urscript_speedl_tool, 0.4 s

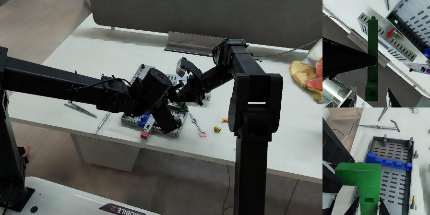R 57 560 618, -79 62 3, 13 12 99, 19. L 20 527 596, 42 50 76, -79 62 3, 34. Camera 690, 0 70 71, 100 0 0

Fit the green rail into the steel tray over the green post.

speedl(in_tool([0.000, 0.000, 0.000, 0.00, 0.00, 0.00]), a=5) # right
rq_move(255) # right
speedl(in_tool([0.000, -0.001, 0.025, 0.00, 0.00, 0.00]), a=5) # left
rq_move(152) # left
